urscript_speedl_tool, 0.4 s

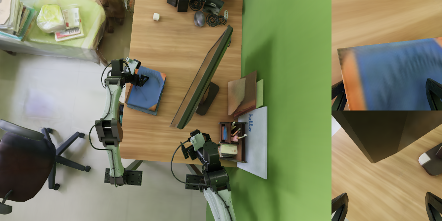R 122 906 -21, -38 73 57, 87 7 49, 97. L -145 1053 346, 57 73 38, 79 -35 -50, 97. Camera 1111, 0 99 13, 100 0 0

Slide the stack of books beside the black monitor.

speedl(in_tool([0.000, 0.000, 0.000, 0.00, 0.00, 0.00]), a=5) # right
rq_move(0) # right
speedl(in_tool([-0.020, 0.009, -0.004, 0.00, 0.00, 0.00]), a=5) # left
rq_move(0) # left
